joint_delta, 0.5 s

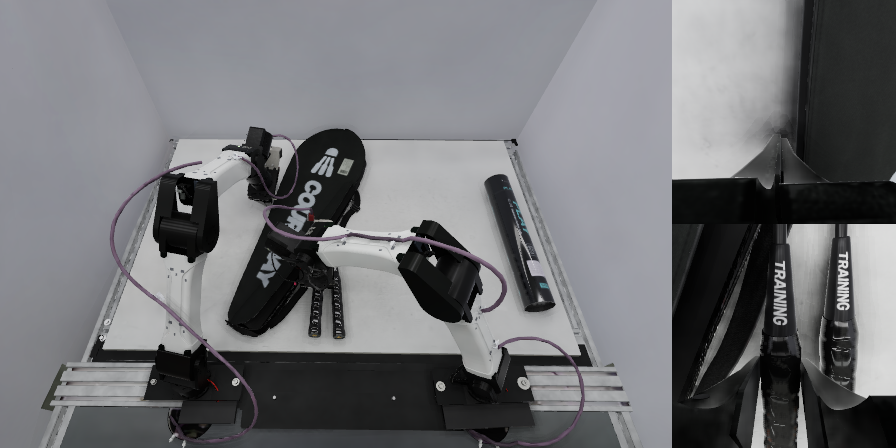R joints 58 120 89 -48 20 61, 229 48 32, 39 -2 -92, 0 -100 2, 26. L joints -12 132 103 -39 1 -3, 491 203 20, 38 -9 -92, -17 -99 2, 0. Camera -163 -7 854, 57 1 -82, 1 -100 -1

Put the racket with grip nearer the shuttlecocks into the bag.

R487534541488485491474
